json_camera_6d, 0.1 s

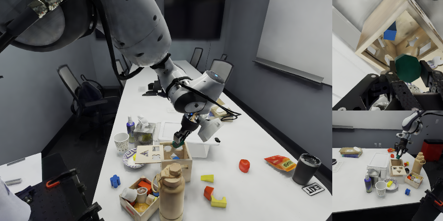R 63 138 727, -27 72 65, -67 35 -66, 39. Camera 666, 0 -89 -46
{"arm": {"position": [0.063, 0.138, 0.727], "rotation": [0.695, 0.607, -0.384, -0.667, 0.346, -0.660], "gripper": 0.039}}

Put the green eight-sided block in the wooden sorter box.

{"arm": {"position": [0.057, 0.156, 0.742], "rotation": [0.697, 0.602, -0.389, -0.667, 0.346, -0.660], "gripper": 0.000}}
